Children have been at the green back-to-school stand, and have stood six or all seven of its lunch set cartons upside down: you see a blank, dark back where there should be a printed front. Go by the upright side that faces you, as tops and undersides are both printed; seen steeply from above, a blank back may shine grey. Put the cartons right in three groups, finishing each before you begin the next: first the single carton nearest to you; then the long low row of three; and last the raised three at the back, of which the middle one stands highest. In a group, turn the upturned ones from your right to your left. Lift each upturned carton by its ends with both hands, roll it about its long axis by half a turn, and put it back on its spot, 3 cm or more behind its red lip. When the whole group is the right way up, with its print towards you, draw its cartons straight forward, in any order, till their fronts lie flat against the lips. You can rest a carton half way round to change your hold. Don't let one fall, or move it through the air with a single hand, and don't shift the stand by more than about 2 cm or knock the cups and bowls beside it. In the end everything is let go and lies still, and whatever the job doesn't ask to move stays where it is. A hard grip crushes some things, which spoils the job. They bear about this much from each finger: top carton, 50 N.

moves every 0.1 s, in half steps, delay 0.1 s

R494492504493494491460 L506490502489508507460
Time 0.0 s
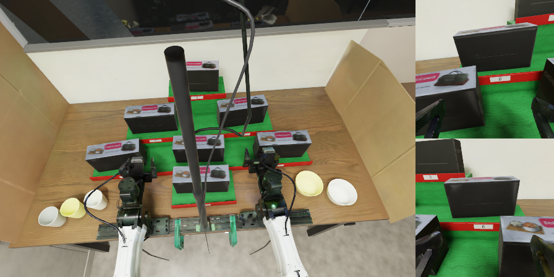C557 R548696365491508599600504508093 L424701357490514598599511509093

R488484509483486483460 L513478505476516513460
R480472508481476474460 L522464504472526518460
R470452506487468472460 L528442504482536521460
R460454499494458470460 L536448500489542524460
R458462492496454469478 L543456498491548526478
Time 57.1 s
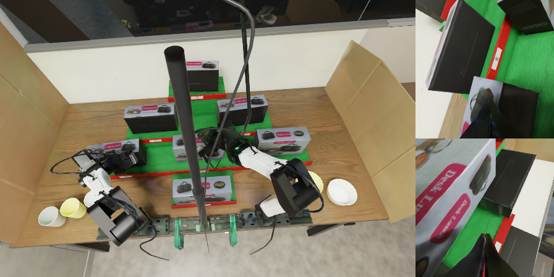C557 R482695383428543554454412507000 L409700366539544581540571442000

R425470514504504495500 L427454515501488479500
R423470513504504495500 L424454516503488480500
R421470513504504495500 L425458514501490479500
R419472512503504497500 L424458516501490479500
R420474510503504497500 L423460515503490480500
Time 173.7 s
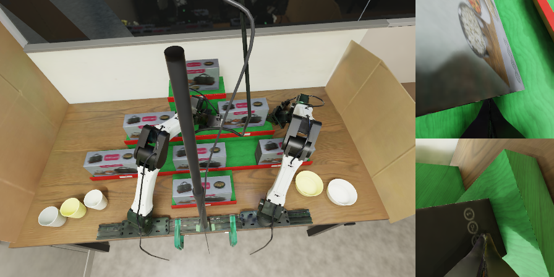C557 R569721422437563545556577471000 L508719418564566539486560421000

R467470450509492512500 L560456421503520486500
R464468468511490512500 L557456440503518486500
R462468474511490512500 L555456445505518487500
R464468477511490512500 L554456449505518487500
R464468475511490512500 L553456447505518487500
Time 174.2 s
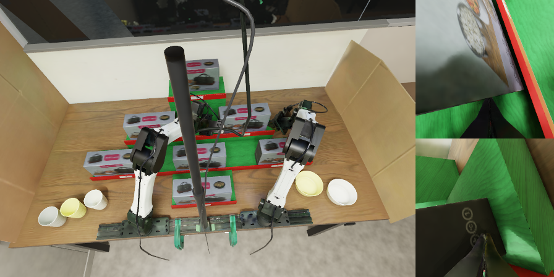C557 R570721414437563546556577470000 L509719411565566538486560421000

R464470477509490512500 L552456448505518487500
R466470477511490512500 L551456450505518487500
R466470477509490512500 L552456448505518487500
R466470477509490512500 L552458444503520486500
R466472477509490512500 L553458447503520486500
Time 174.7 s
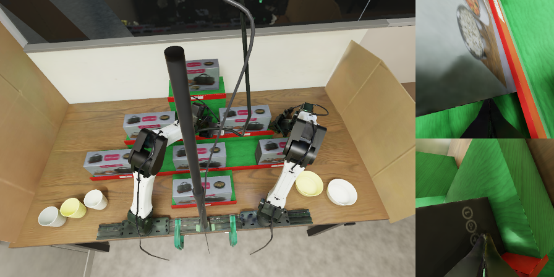C557 R570721411438563546556577470000 L509719408565565539486561422000

R466472482508492513500 L553460451501520485500
R465474485506492513500 L553462453500520487500
R465474485505492515500 L552462455500520487500
R466474488505492515500 L551462457500520487500
R466474488505492515500 L551462457500520487500
R466476488505492515500 L551462457500520487500
R466476488505492515500 L551462457500520487500
R466476488505492515500 L551462457500520487500
R486480491504496506500 L527472471501512492500
R506484494504500499500 L503482486501502498500
R515486495504502495500 L493488491500498500500
R532490499504506489500 L470498506501490504500
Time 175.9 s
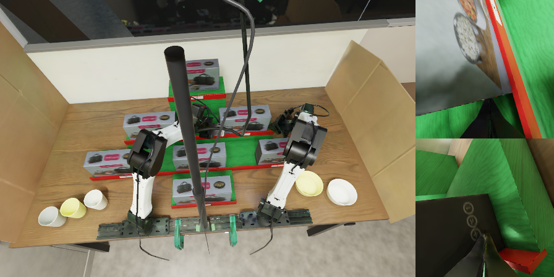C557 R571720410438563547557577471000 L509718407565565539486561422000

R552494502503510480500 L446508521500482511500
R559496502502512477500 L437514529500478513500
R555466507510510478500 L436488526502478505500
R553434512519508481500 L432462525506476496500
R553406519526506480500 L425440527506474489500
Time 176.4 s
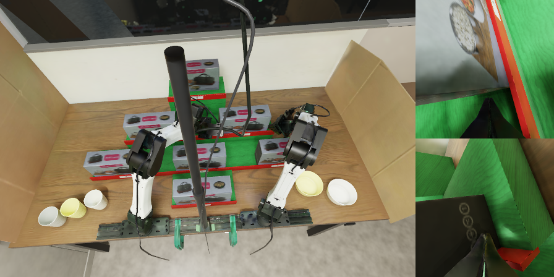C557 R572720409440564547558576471000 L506719407563566540488560421000

R551388524531504479500 L427424527507474486500
R547384529533502478500 L428426530503474484500
R542386530533500478500 L430434530499474485500
R532390530531498477500 L436438532498476487500
R523392531531498477500 L439436536500476487500
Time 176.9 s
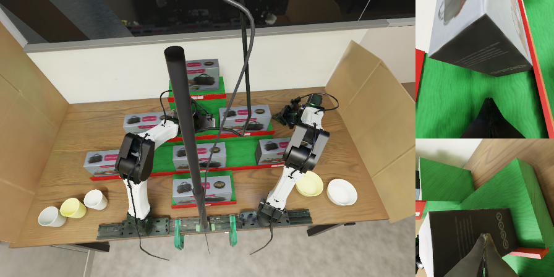C557 R575702414443560557564575484000 L497705411566558549504561421000

R518392538535498472500 L437426539503474486500
R515392541536496470500 L433414544504474482500
R500396547537494468500 L430408549504472482500
R492400548537494466500 L428408549503472480500
R481408546535494466500 L430410549502472482500
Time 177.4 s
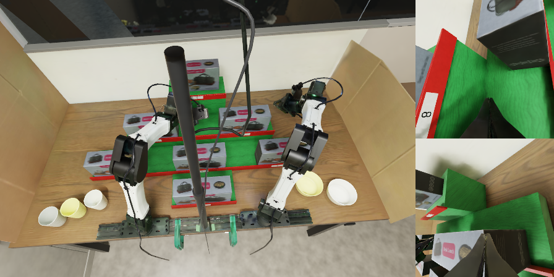C557 R573688421445555563570571499000 L490696415566552554518559421000

R477412547535496466500 L428412547500472481500
R475418546535498466500 L428412547500472481500
R473422546535500468500 L426414548501470479500
R470432549532500469500 L422426553499470478500
R469440553530502468500 L418438558495468479500
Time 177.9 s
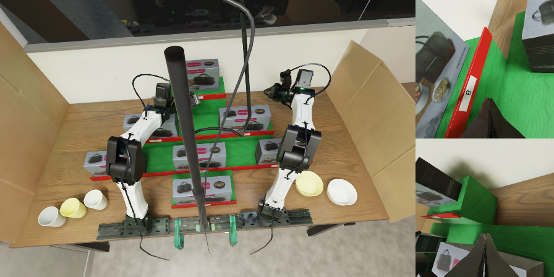C557 R559677431445549567578559521000 L480683423566544561536552423000

R469456557530502470500 L418440558495468479500
R472474560527504471500 L421450557492470480500
R474478561525506473500 L423460556490470480500
R474478563525506473500 L423464556490470480500
R472476567526506473500 L421466557490470481500
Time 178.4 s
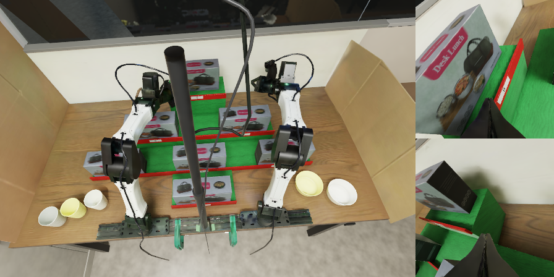C557 R544670439445544571582545536000 L470669430564536568553544427000

R472474567528508474500 L421464557490470481500
R472474567530508475500 L418464558490470480500
R471474564530508475500 L418466558491470478500
R470474566530510475500 L415472561489468477500
R470474566530510476500 L414478563487466476500
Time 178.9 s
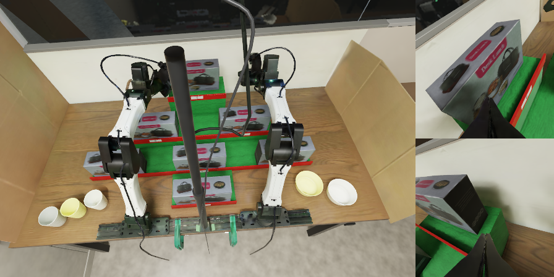C557 R530665448444537574583528548000 L461658438560529574567533433000

R496482554524512481500 L430494549489472483500
R499484546521512484500 L430500549489472483500
R498482542520512486500 L431504552491472484500
R492478542519510488500 L428504555493472485500
R500484536514510490500 L433508544493474491500
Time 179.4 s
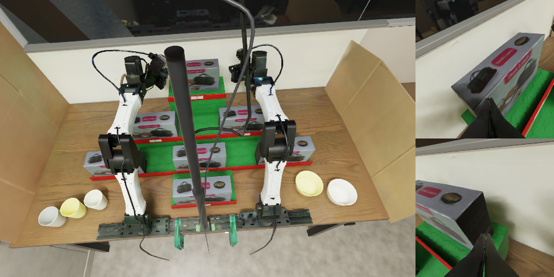C557 R520662453443532576582518554000 L455655444557526578576520438000

R509486535514510490500 L444510540494478492500
R513486534514512490500 L451508538495480490500
R510486533514512490500 L453512538495480490500
R508488532513512492500 L453516538495482490500
R511488534513512492500 L453516537494482492500
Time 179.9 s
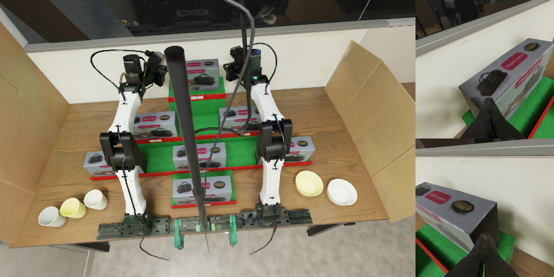C557 R515660454441529575581514558000 L454655447557524579579512440000

R516490533511512493500 L454512535496482492500
R518490534511512493500 L455510533496484492500
R516488533511512493500 L456510533496484492500
R519490530511514493500 L455510531498484495500
R524494530509514493500 L454512528498484499500
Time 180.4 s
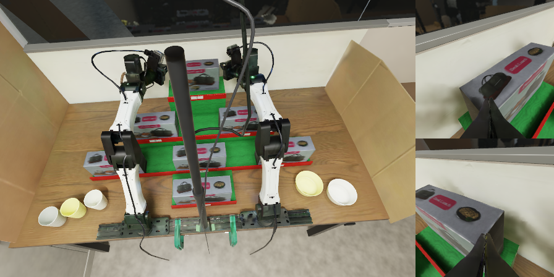C557 R512659455440528575579511560000 L454655450557522579580506441000

R528496529508514494500 L455510525499484502500
R532496528506516494500 L453510524499486502500
R531496528506516494500 L453512524499486502500
R532496528506516494500 L453512524499486502500
R527500525506514496500 L461514520499486502500
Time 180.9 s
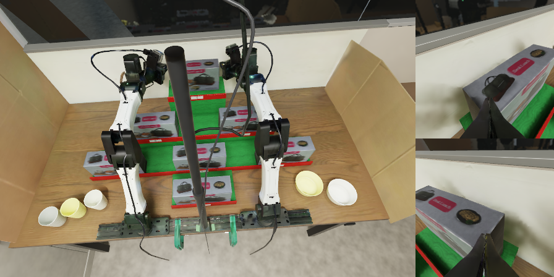C557 R512658456442527577581509558000 L451655451556522580581506442000

R524500517503510497500 L476510513499490502500
R516500510501506498500 L489502507499494502500
R511498506 L494500504
R508500503
R506504500
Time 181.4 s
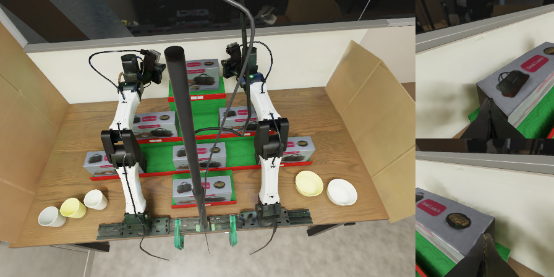C557 R514658458445526579583506555000 L448656453552522582584506445000

R504504499
R503504499
hold
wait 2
R496528499494500500500 L502522501494500500500
R494552500485502499500 L504548501487500500500
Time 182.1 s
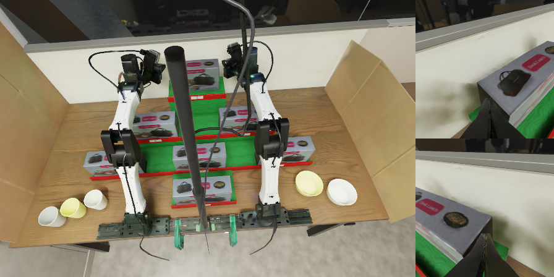C557 R514658458446527580583507555000 L448657453552524582584505446000

R487578500477502498500 L509570503482500498500
R482602498471500498500 L516586502477500498500
R482610498471500498500 L517602500471500498500
R484612497470502500500 L517612500469500498500
R482610496468502499500 L516612502469500498500
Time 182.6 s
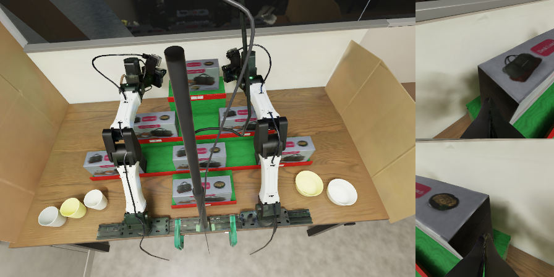C557 R515671459447537576584512553000 L447668454550532580585500447000

R480610495468502499500 L517610500469500498500
R478594496472502501500 L519594500473500497500
R475574498478502501500 L520578503477500498500
R465538490486496504500 L534542493486506497500
R454506481494490506500 L549506488498514495500
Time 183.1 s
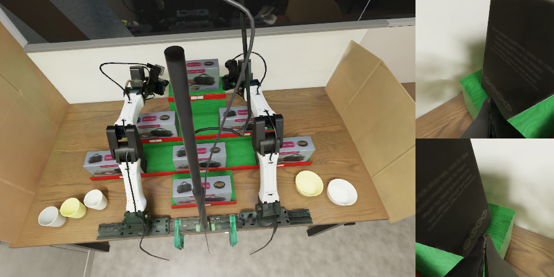C557 R515687459450550570586518548000 L447686455549546574586490449000

R445482476499484508500 L562478481505518493500
R438474472502480511500 L568470475505522491500
R447474475503484510500 L557472478505518493500
R457476478501486509500 L543474481504514495500
R457476478501486509500 L543476481504514495500
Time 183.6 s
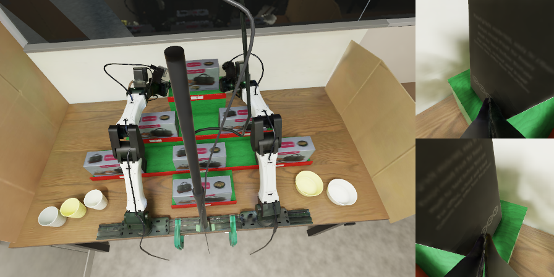C557 R511688458447550568584520551000 L451685454553544572583489446000

R457476478502486507500 L543474481504514495500
R459476479502486507500 L543474481504514495500
R459474479502486507500 L543476481504514495500
R449470478505484510500 L551470482505516493500
R440464477507480511500 L560466481505520491500
R440458460507480511500 L561458464507520492500
R437450444507480511500 L565450449508522490500
R439452426507480511500 L566452432508522490500
R442454418505480510500 L568454427507522492500
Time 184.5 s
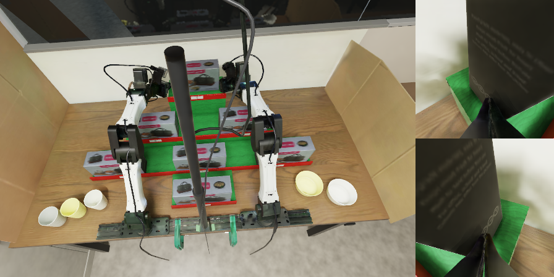C557 R511688455446549568584521551000 L451685451553544572583489445000

R442454424505480510500 L567456430507522492500
R443454440507480509500 L567454447507522492500
R443454444507480509500 L567456454507522492500
R443456446507480509500 L565456453508522490500
R443456444507480509500 L566456451508522490500
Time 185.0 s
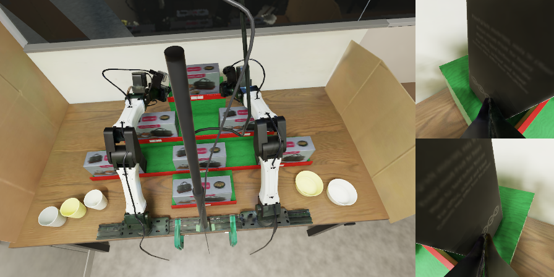C557 R512688449446550568584522551000 L451685445553544572583488445000

R445456447507480509500 L563456452507522492500
R445456445507480509500 L565456453507522492500
R447456447507480509500 L563456454509522493500
R446456449507480509500 L562458456509522493500
R444456455507480509500 L562458462509522493500
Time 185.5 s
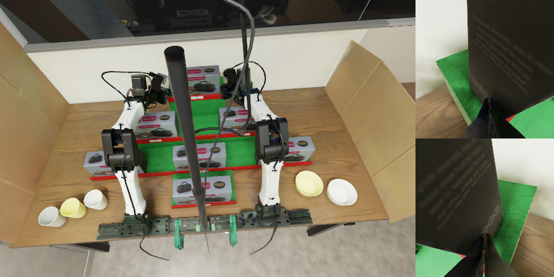C557 R512687445446550568583522551000 L451685441554544572583488445000

R444458459507480509500 L563460465507522492500
R444458459507482509500 L563462467507522492500
R444458461507482509500 L562462469507522492500
R444458461507480509500 L562462469507522492500
R444460461506480508500 L562462469507522492500
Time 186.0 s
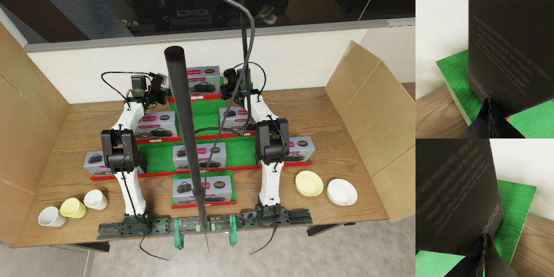C557 R512687445446549568584521551000 L451684441554544572583489445000

R444460461506480508500 L562462469507522492500
R444458461507480509500 L562462469505522491500
R471466473507490505500 L533468478506512496500
R499474485504500501500 L505474487504502499500
R512478491504504499500 L491478490504498501500
R537484503503514497500 L465482498503488503500
R564492512503522492500 L437488505504480508500
R576496518503526492500 L425494509501474509500
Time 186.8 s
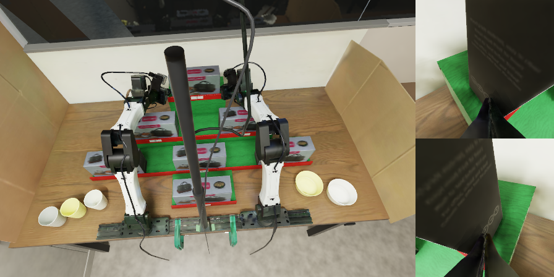C557 R512687445447549569584521550000 L451684441553544573583489446000

R570470512505522491500 L430472505506480508500
R568444507509518493500 L436450501506484506500
R566420498511516493500 L440426489506486506500
R568392492517516495500 L442404484511488506500
R569378486518514496500 L444388478514488507500
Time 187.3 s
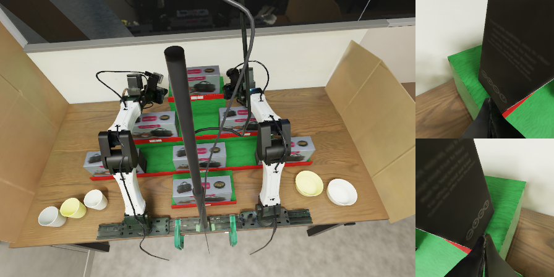C557 R517684444450551569586521547000 L446680439550546573586488450000

R565380483517512495500 L445390476514490507500
R557388482517510495500 L451396476513490507500
R550396479515510495500 L456404476513492507500
R546400478513508494500 L460406475511492506500
R544398477512508496500 L462406474511494506500
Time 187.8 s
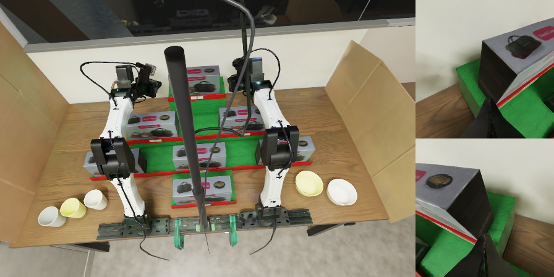C557 R521667438449549571586521547000 L443664433549545575586489450000

R541396479512508496540 L468404476509494505540
R538398475510506495540 L473406475507496505540
R525404477510502497540 L483412477507500505540
R516414480507500498540 L492424480506502502540
R513420481503500497540 L493436485503502503540
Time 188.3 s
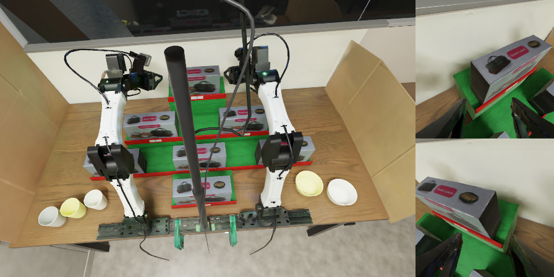C557 R520651433447548569584521550060 L445648427552544573584488448059

R511430487501498496523 L493446489499502502523
R517468506502502494508 L488476504499500504508
R519502519500504494500 L481502517
R522524523496508492500 L476522521498494506500
R524526523496508492500 L476526521496494505500
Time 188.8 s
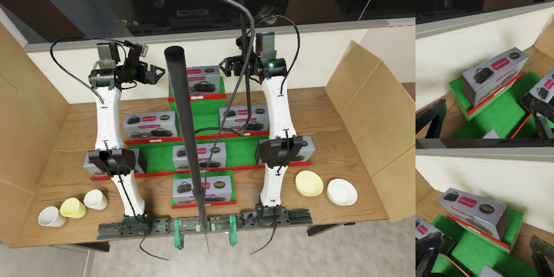C557 R519638428443546568582522554092 L447636422555542572582488444092

R524520521498508493500 L474526519498492506500
R525518519500508494500 L476526519498492506500
R524516517500508494500 L479524516496494505500
R519514513498508495500 L481522512494494504500
R517512512497508497500 L481516510497494503500
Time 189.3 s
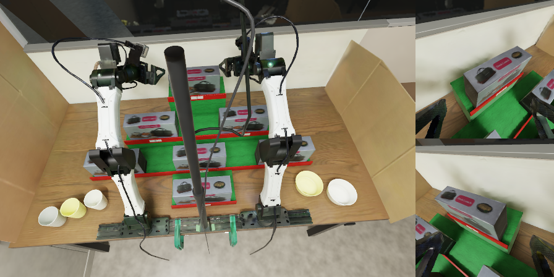C557 R520639429444547568582520553092 L446638424555543572582488444092

R514510509499506497500 L485500505
R509500503 L492488497
R504496499 L498492495
R501496498 L500492494
R499496496 L500492494
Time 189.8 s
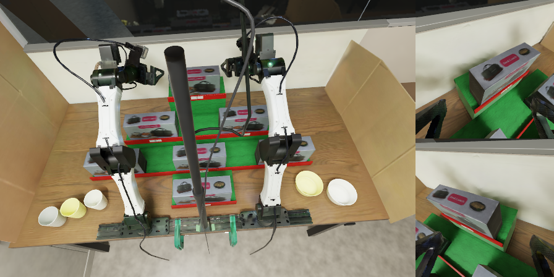C557 R521641431447549569584520551092 L444640426552545573584489447092

R499496496 L500492494
R499498496 L500492494
R500496494 L502492494
R500496494 L502492494
R500494494 L502494494
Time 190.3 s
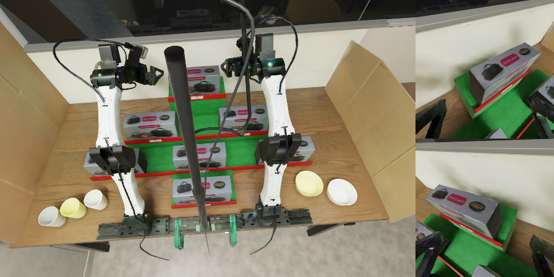C557 R521642431447549569584520550092 L444640425552544573584489447092

R500488494 L501496496
R500486494
R499488496
R499490496
R499494497
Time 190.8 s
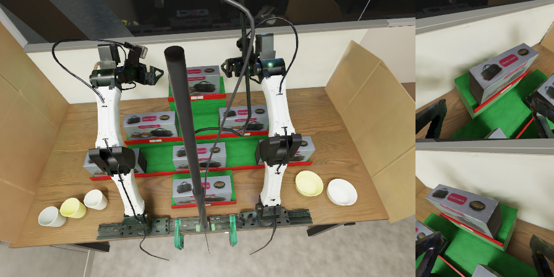C557 R522641430447549569584520550092 L444639425552544573584489447092

R498496499
hold
hold
hold
hold
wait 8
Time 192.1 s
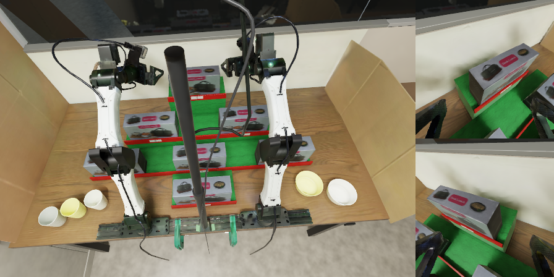C557 R522640430447549569584519551092 L444639425552544573584489447092

done
